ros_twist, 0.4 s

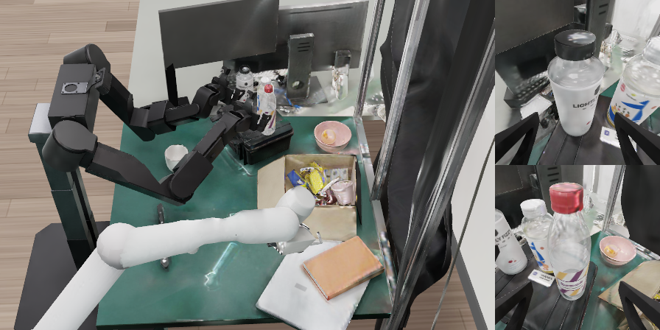R 602 158 274, 61 71 -36, 76 -65 0, 91. L 518 329 253, 63 69 -34, 74 -68 -1, 80. Camera 484 -1545 1769, 3 69 -72, 100 -4 0

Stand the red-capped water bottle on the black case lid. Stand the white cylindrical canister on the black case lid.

right_twist: {linear: {x: -0.008, y: -0.009, z: 0.004}, angular: {x: 0.00, y: 0.00, z: 0.00}}
right_gripper: {position: 0.092}
left_twist: {linear: {x: -0.008, y: -0.011, z: 0.004}, angular: {x: -0.01, y: 0.00, z: 0.00}}
left_gripper: {position: 0.082}
